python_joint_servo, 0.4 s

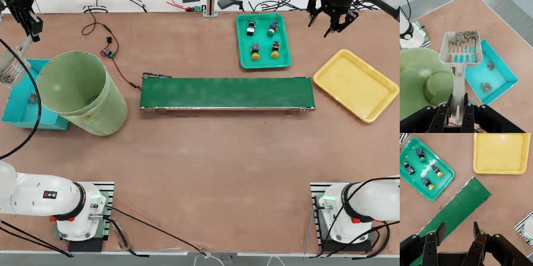R joints 12 -6 9 -103 1 97 67, 494 -327 433, 0 0 -100, -71 -70 0, 55. L joints -3 5 5 -94 12 83 -142, 508 597 401, -30 23 -92, 59 81 1, 23. Camera -47 29 1034, 32 2 -95, 0 -100 -2
right.servo_j([0.201, -0.107, 0.166, -1.799, 0.020, 1.701, 1.161])
right.gripper.move(0.055)
left.servo_j([-0.054, 0.095, 0.083, -1.649, 0.213, 1.451, -2.485])
left.gripper.move(0.023)

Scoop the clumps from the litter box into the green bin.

left.servo_j([-0.202, -0.014, -0.063, -1.752, 0.180, 1.488, -2.474])
left.gripper.move(0.000)
